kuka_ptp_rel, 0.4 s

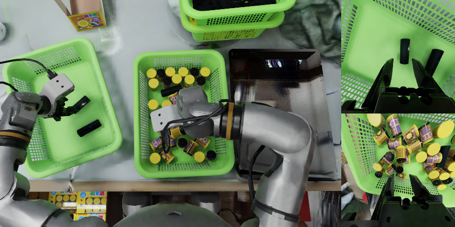R joints -101 -37 88 -9 38 63 63, 244 -50 109, -9 -9 -99, 97 20 -10, 34. L joints -62 77 -70 27 -41 32 -55, 309 297 48, 24 -24 -94, -70 -72 0, 39. Camera 145 9 708, 21 -1 -98, 0 -100 1

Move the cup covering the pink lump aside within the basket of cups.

R: PTP_REL {A1 0.37, A2 -0.06, A3 -0.25, A4 -0.07, A5 -0.62, A6 0.13, A7 0.33}
R: GRIP(34.3)
L: PTP_REL {A1 -5.04, A2 3.76, A3 0.30, A4 -3.00, A5 1.34, A6 3.69, A7 -4.94}
L: GRIP(38.7)
